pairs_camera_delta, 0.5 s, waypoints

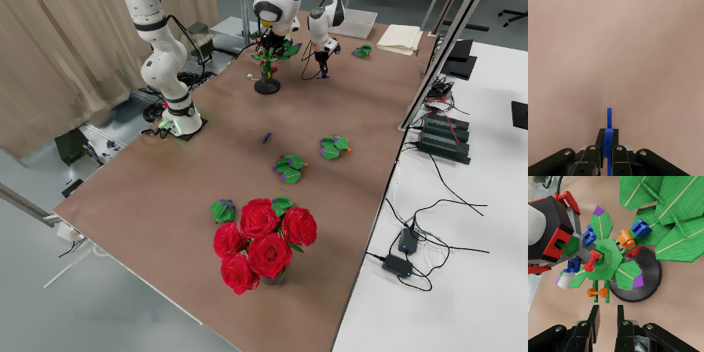R 31 -621 1235, -22 18 96, 90 43 12, 23. L 360 -601 1445, 31 52 80, 11 81 -57, 9. Camera 866, -3 -60 -80

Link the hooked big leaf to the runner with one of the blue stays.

R: position x=+10 y=-3 z=-41 rotation rx=+0.2 ry=-0.6 rz=+0.0 grip=+1 | L: position x=-66 y=-59 z=-114 rotation rx=-0.7 ry=-30.3 rz=+9.8 grip=-9
